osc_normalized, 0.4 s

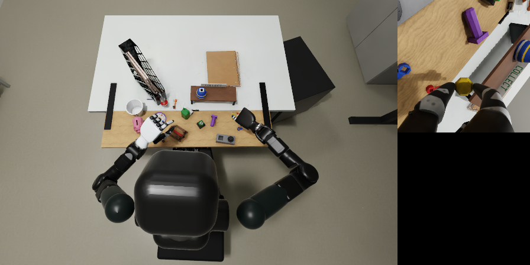R 474 -221 102, 54 35 -77, 44 66 61, 21, tips 7 52 210, 13 89 202, -3 55 138, -25 64 135, -47 75 136. L 354 85 277, 40 -91 -15, 20 -7 98, 41, tips 6 44 187, 16 137 186, 25 88 133, 47 96 126, 69 107 120. Camera 31 -35 1120, 32 0 -95, 4 -100 1

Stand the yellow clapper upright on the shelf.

[-0.243, 0.302, 0.155, 0.663, 0.426, -0.079, 1.00, 0.000, 0.000, 0.000, 0.000, 0.000, 0.000, 0.000, 0.000, 0.000, 0.000, 0.000, 0.000, 0.000, 0.000, 0.000, 0.044, 0.047, -0.124, -0.345, 0.698, -0.129, 0.21, 0.000, 0.000, 0.000, 0.000, 0.000, 0.000, 0.000, 0.000, 0.000, 0.000, 0.000, 0.000, 0.000, 0.000, 0.000]
